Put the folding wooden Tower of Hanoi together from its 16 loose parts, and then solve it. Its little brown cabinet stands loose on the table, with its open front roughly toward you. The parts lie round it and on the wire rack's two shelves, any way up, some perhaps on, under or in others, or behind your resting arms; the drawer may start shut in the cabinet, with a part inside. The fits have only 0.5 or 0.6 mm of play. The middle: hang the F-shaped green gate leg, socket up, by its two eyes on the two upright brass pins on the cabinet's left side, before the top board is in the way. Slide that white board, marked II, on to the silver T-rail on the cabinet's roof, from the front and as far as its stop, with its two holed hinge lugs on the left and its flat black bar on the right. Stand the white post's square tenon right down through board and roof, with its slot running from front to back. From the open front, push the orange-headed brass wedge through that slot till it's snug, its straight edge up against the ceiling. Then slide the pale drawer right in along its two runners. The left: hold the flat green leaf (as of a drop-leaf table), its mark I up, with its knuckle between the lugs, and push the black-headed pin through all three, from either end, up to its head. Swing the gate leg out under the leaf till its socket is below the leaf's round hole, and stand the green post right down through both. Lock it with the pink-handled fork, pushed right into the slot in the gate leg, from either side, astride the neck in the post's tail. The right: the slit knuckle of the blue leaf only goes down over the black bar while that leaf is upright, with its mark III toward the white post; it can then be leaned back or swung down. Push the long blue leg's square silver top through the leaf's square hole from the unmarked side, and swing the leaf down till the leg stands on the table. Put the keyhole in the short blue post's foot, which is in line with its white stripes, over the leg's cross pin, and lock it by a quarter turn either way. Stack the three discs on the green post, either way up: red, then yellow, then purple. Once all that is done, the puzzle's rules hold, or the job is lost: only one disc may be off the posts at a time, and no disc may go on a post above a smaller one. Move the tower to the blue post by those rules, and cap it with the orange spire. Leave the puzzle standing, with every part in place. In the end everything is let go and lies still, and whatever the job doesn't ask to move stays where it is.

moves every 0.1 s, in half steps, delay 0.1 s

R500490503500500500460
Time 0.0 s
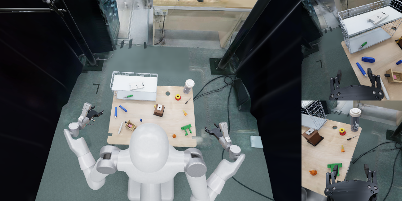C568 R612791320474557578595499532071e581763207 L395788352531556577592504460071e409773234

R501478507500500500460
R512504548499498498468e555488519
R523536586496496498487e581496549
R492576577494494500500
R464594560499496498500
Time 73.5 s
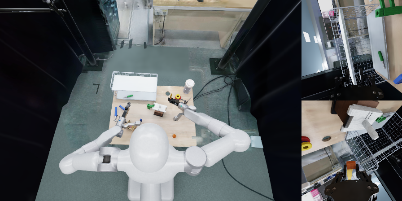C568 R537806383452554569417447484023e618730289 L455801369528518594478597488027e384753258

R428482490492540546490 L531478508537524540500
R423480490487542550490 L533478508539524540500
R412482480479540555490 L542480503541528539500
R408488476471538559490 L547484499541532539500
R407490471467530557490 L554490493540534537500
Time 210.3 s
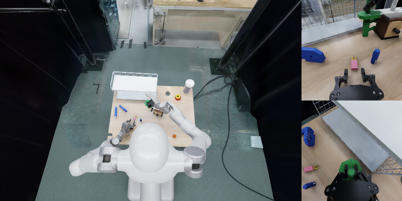C568 R492826382448570548567499574018e582769294 L457852347542539582589500454036e395766253

L516510525
L511508517
L509506511
L504504505500502500464
L503502500500502500464
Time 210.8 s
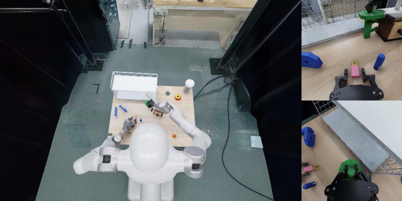C568 R492826382448570548567499574018e582769294 L458853350542538582589500454024e397769255

L502500499500502500476
L502500499500502500481
L502502499500500500481
L502502499500500500481
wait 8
L502492499
L502486499
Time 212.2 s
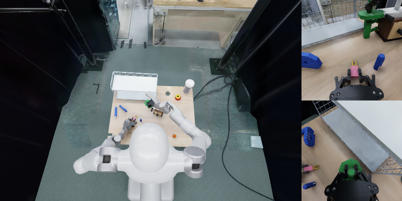C568 R492826382448570548567499575018e582769294 L459853350543539582589500454020e397768255

L498464501
L497446503
L524434516506494498490
L556432526509490495490
L596442536512486492490
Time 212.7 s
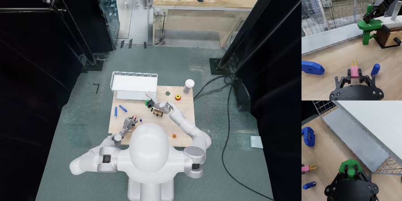C568 R492826382448570548567499575018e582769294 L464842352540537584590501457020e397768254

L614454545515482493490
L609470541513486491490e594568499
L585486538512488492490e592556500
L546502529506488495490
L525504523503494497490
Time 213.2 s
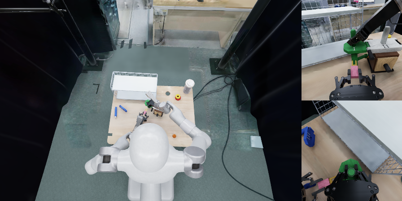C568 R492826382448570548567499575018e582769294 L487836361531526591595500468020e412779255

L506500513
L501496507
L498496504
L498496504
L500496503
L498496501
hold
hold
L498498501
L498498501
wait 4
L500498506
L501498510
L502498512
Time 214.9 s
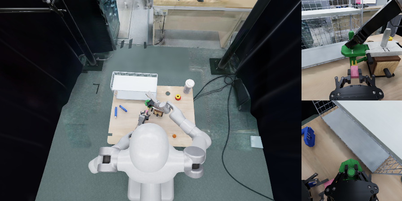C568 R492826382448570548567499575018e582769294 L487836363530525592595501469020e416781256

L505500512499498498490
L505500512
L505500512
L502500512
L503498510
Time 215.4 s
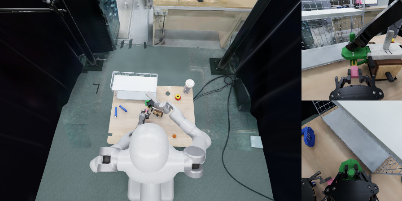C568 R492826382448570548567499575018e582769294 L488836366529525592595500470020e418782258

L503500513
L505500512
L505500512
L505500512
L502500509
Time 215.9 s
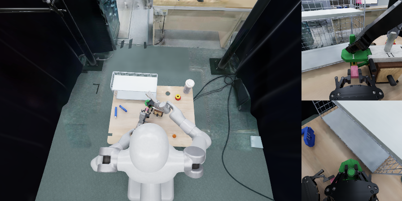C568 R492826382448570548567499575018e582769294 L489836368529526592595500470020e419782259

L502498506
hold
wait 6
L503500503
L504500505
L504500507
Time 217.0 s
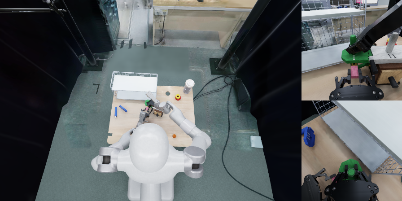C568 R492826382448570548567499575018e582769294 L489836370529526592595500470020e419782260

L505500509
L505500509
L505500509
L505500509
L503500510
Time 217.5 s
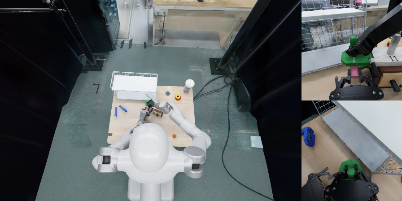C568 R492826382448570548567498575018e582769294 L490836372529526592595500470020e421783262

L503500510
L505500509
L505500509
L503500510
R500502497 L502500506
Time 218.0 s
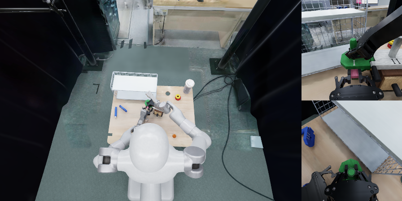C568 R492826383448570549567498574018e582769294 L491836375530525592595500470019e422783263

R500504494
R499504493
R498504494
R498504494
R498504494
R498504494
R498504494
R498504494
R499504493
R498504494
R498504494
R498504494
R498504494497498500517 L500500503500498500514
R498504494497498500517 L500500503500498500507
R498502494498500501514 L500500500500498500505
R498494501
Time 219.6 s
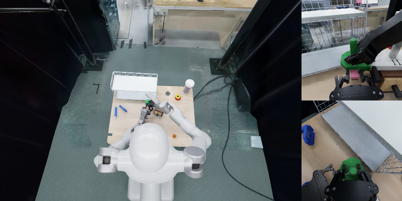C568 R492827382448571547567499575033e583769294 L491836375529525592595500470026e422783264

R498492504
R500492506
R500492506
R503486503
R506482498
R518472487
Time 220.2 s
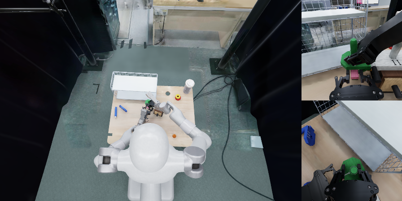C568 R493825381448571548567499574033e585769292 L491836375529525592596500471026e422783264

R527464479
R533452477501502504500 L498498494
R535444476501502510500 L495496488
R549448493503508529500 L490492469
R562454508506514547500 L487488454
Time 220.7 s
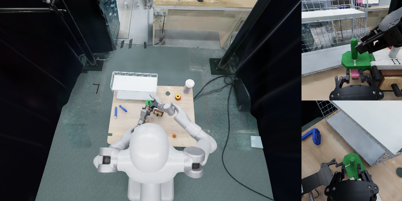C568 R499813377441563550568506573033e594768285 L490835372528525593596500471026e420782262

R598480501507516539500 L486474449498504504500
R620496490509514526500e558488408 L484460453498508507500
R632506479510512515500e556478408 L497450479494516518500
R632514467511510509500 L514452498492522528500
R627518455510506502500 L521446509493526529500e467480526
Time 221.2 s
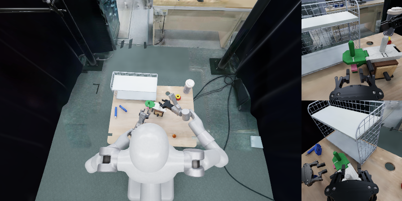C568 R529809374433541563573516567033e609761264 L490825364535535587590512459026e409777260

R625520449509504495500 L518454506492528531500e471480530
R620518440507502489500 L511460507490530535500
R616518433505500485500e545428438 L508464506490532537500
R608516424504496483500e541418447 L498472504488538542500
R600516417501496483500 L490480503488542547500
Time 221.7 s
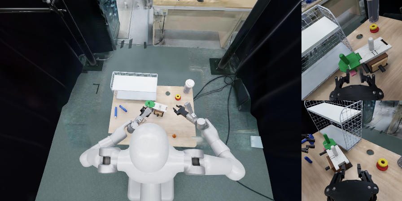C568 R555811361437541566574506567033e620746252 L493819363543556571569530434026e401770270

R581508428499496483500 L472488508491540547500
R563502441497496487500 L467494507489538543500
R537494463496496493500 L455504509489534543500
R520494477496498495500 L448506513491532542500
R506492492 L442510512490532540500
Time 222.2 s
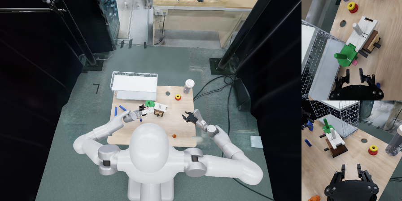C568 R570811349439547564573500568033e627728249 L485819363538579549527541413026e395756288

Re500500497 L436512515491530539500
Re498508494 L428514517490532540500e495446544
L419514516488532542500
R496500498 L406514519488536544500
R496498501 L396516520486540549500
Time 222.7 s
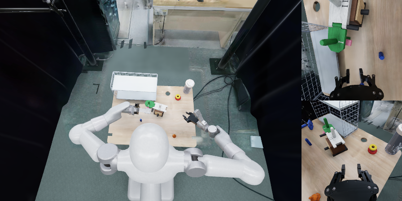C568 R570811349440547564573500568033e627726249 L467824365518594530483533407026e394742300

L382518522484544555500
R498498501 L378522520484546558500
R498496501 L395526516487538550500
R498496501 L417530510488530539500
R500496503 L453530506493516522500
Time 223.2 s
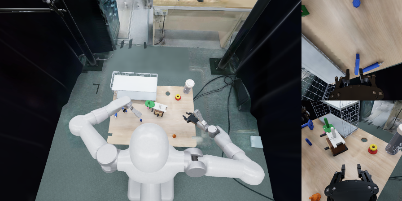C568 R570811349439547564573500569033e627726249 L439831368482597517440502420026e398733309

R500498503 L478526505497504508500
R500498503 L494514502
R500496503 L494506500
R500496503
hold
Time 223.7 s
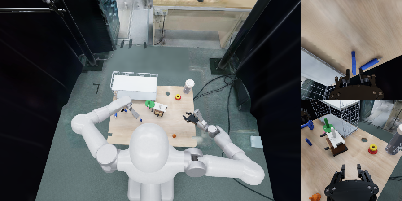C568 R570811349439547564573500569033e627726249 L438834369480597516439500421026e400734311

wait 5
L497512503
L494524505
L494534505
L494540505
L495536504
L497530503
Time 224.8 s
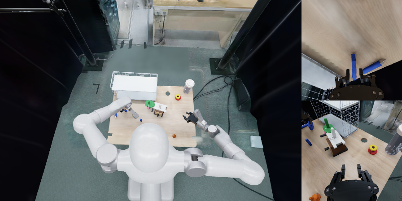C568 R570811349439547564573500569033e627726249 L435842370480597516440500420026e402737311

L498520504
L498512501
L501506502500500500474e505492506
L503502500500500500474e504492507
L501496504500500500485
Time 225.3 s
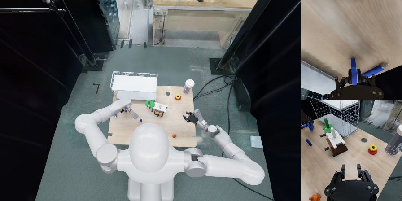C568 R570811349439547564573500569033e627726249 L435845370480597515440500420012e404738312

L503498503500500500489
L503498503500500500489
L503498503502502499489
L501498502
hold
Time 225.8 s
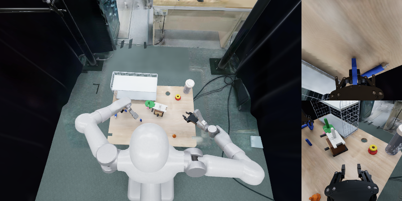C568 R570811349439547564573500569033e627726249 L435845370480597516439500421012e404738312

hold
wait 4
L501492502
L501484502
L500466500
L500450500
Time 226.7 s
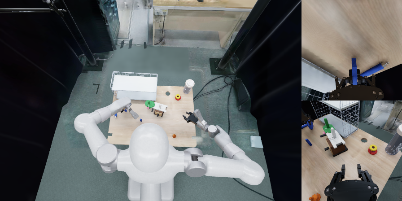C568 R570811349439547564573500569033e627726249 L435842370480597516439500421012e402735311

L512432492
L521422482
L549410471
L570402464500502497490
L582414467494514474490e481450493
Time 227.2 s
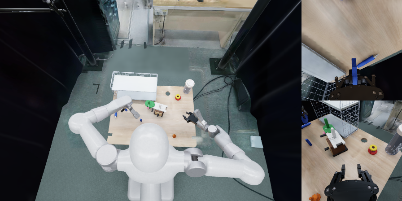C568 R570811349439547564573500569033e627726249 L444822364480597515439500421012e397728309

L579428472487526454490e463456471
L561442482487524448490
L561452482487520448490
L559460483486512444490
L561462485482508439490
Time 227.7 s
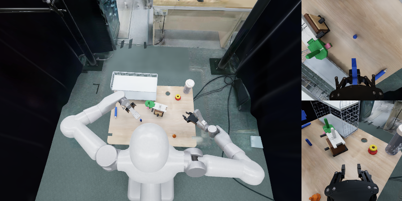C568 R570811349439547564573500569033e627726249 L465806357535594500430526433012e390724303

L565464487480500433490
L572466489476494429490
L572472489473482426490
L575476489471472425490
L572484489469462432490
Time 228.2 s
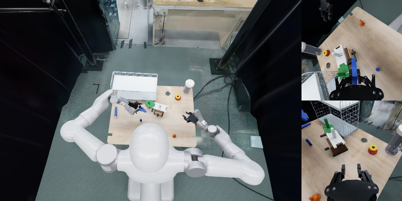C568 R570811349439547564573500569033e627726249 L483797354583555492461546420012e388732298

L569490491468456441490e499568462
L562494489473456452490e495560457
L555496490476456463490
L546498492478458471490
L543498492479460476490
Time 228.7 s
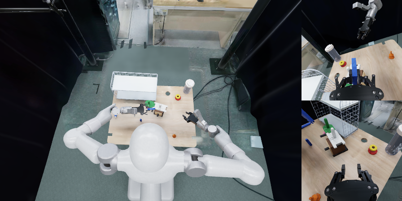C568 R570811349439547564573500569033e627726249 L498794354596518522515533407012e388744290

L540500495480462480490
L540500495483462483490
L540500495483462486490
L540502492484464487490
L537502494485464489490e524550479
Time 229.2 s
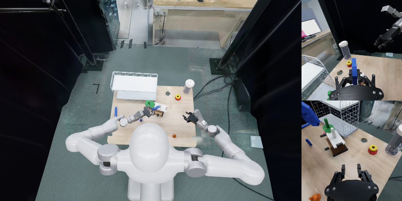C568 R570811349439547564573500569033e627726249 L508795356582511557555514418012e392754285

L539502496485466492490e533556480
L537504497486464493490
L537504497488464495490
L538506499486464496490
L538506502486462496490
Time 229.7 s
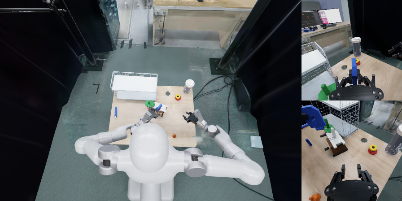C568 R570811349439547564573500569033e627726249 L514797357561516578578504438012e402766283

L541508502487460498490
L544514502487460500490
L557530512490470501490e614562482
L568542518492478499490e615550484
L551556522493486501490
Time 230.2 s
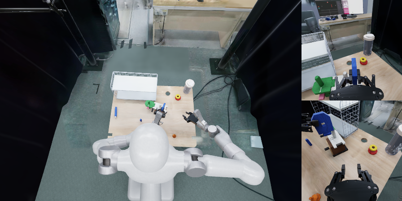C568 R570811349439547564573500569033e627726249 L527804360533525591594500466012e425780281

L539554522
L518542518
L511526509
L505512503
L504504499
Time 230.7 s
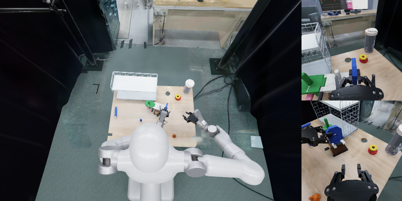C568 R570811349439547564573500569033e627726249 L530812363532526591594501467012e434782281

L504500499
L504500499
hold
L504500499
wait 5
L501500504496500501490
L504500507491498502490
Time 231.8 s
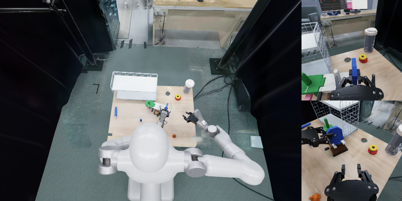C568 R570811349439547564573500569033e627726249 L531812363532527591594501466012e435782281

L505496512488496502490
L503496513488496502490
L503496513491496502490
L501496510494496502490
L500502506
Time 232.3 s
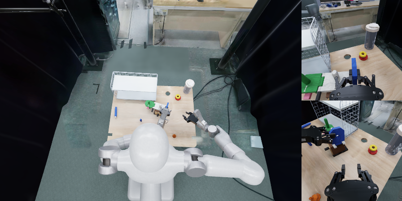C568 R570811349439547564573500569033e627726249 L532812365529535589595500469012e437782282

L498506504
L497506503
L500502506
L501502507
L500502503504500499490
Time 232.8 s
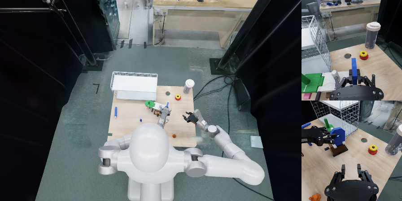C568 R570811349439547564573500569033e627726249 L532813366529536589595500469012e438782282

L497502497510500497490
L496508493512500495490
L494512492509500498490
L495512494506500500490
L495512494504500499490
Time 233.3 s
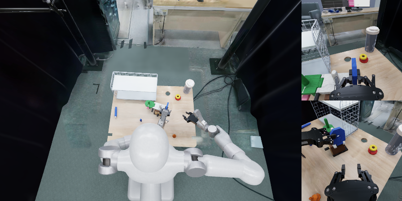C568 R570811349439547564573500569033e627726249 L532813365530527592595500469012e438783282

L495514494504500499490
L496518495
L497520497
L497524497
L500500500500500500490
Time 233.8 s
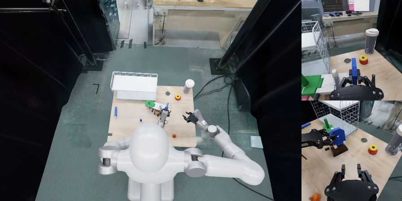C568 R570811349439547564573500569033e627726249 L532814365530523592595499469012e438783281

L500500500
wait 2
L497504500497500503490
L493506498493500504490
L493504498493500504490
L494504500
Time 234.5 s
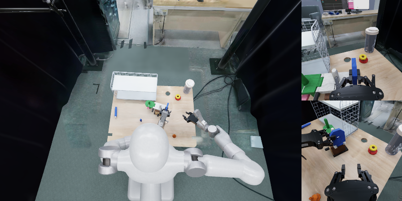C568 R570811349439547564573500569033e627726249 L532815364531526592595499468012e438783281

L494504502
L494502502
L496502501
L494502502
L494502502
L496502501
L496502501
L494502502
L494502502
L496502501
L496502501
L494502502
L495502504
L496502501
L496502501
L496502501
L495502504
L495502504
L496502501
L496502501
L496502501
L497502503
L497502503
L496506501
L496510501503498500490
L496512501
L497514500
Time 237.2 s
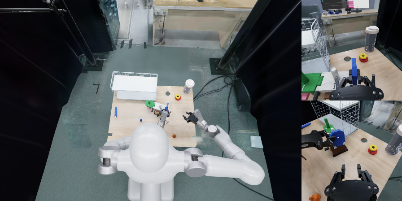C568 R570811349439547564573500569033e627726249 L532816364530525592595500469012e438783281

L497510500
L497506500
hold
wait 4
L496502501498500491490
L491502502494500484490
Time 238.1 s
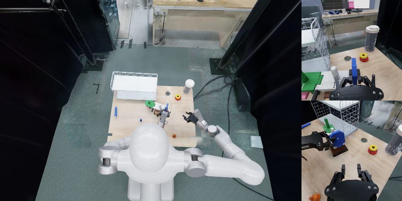C568 R570811349439547564573500569033e627726249 L532817365530525592595497469012e437783280

L485504505492500475490
L481504506488500468490
L481506506487500466490
L481506506488500468490
L484506503492500478490
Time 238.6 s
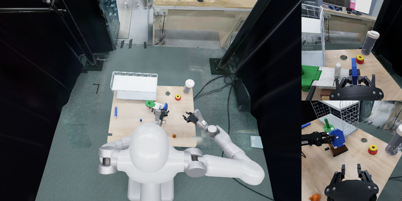C568 R570811349439547564573500569033e627726249 L528817366538524590590469470012e433783277

L488504502494500487490
L494502500496500493490
L497502500e501504489
hold
hold
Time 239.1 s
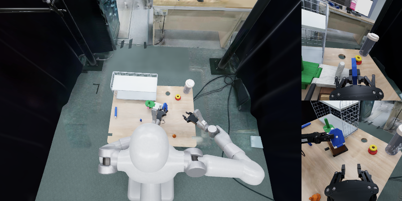C568 R570811349439547564573500569033e627726249 L527818366539523589588462471012e431784275

hold
hold
L499502498500500500517
L499502498500500500517
L500500500500500500515
L501494502
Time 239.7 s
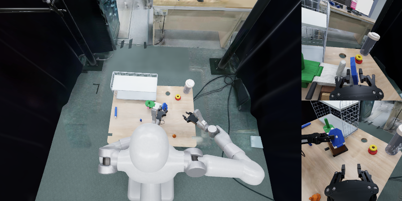C568 R570811349439547564573500569033e627726249 L526819366539524589588463471027e431784275

L501494502
L501492502
L504492502
L504492502
L500490494
L498488488
L490484469
L484482453
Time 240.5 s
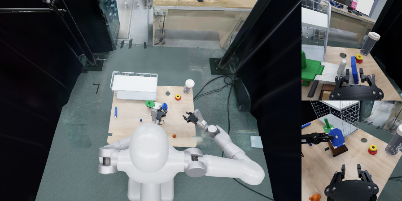C568 R570811349439547564573500569033e627726249 L525818363538524589588463472028e428783273

L467488446500498503500
L455492447500494506500
L419508467498488510500
L389524484496484514500e449486449
L368530497497482515508e442480447
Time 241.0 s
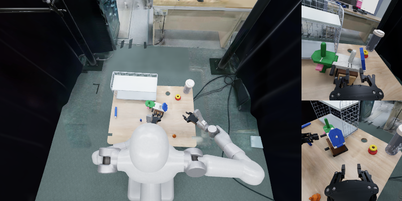C568 R570811349439547564573500569033e627726249 L507820354529529591593470480028e417781265

L369530494496484514508
L366528496496486514505
L367526498496486514500
L367526495496488514500e446462462
L370526495495488512500e452462459
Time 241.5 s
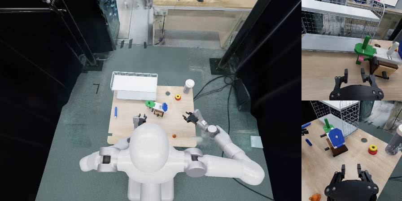C568 R570811349439547564573500569033e627726249 L473829353512536593598483494036e402773256

L367530492493490511500
L370526492493492511500
L369528494493492511500
L370530495493492511500e465458480
L371534497492494512500e472462482
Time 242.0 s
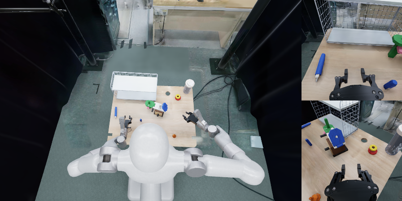C568 R570811349439547564573500569033e627726249 L438838351501543590600493503036e391762251

L375536496491496511500
L399532505491498508500
L420530511492498506500
L456522519495500504500
L480514523
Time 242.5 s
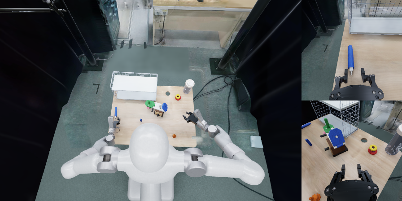C568 R570811349439547564573500569033e627726249 L414848351495551586600500506036e386756250

L499502517
L505498509
L507494505
L507494505
L507494505
L508494506
L508494506
L505496503
L505496503
L505496503
L505496503
L505496503
L505496503
L505498503
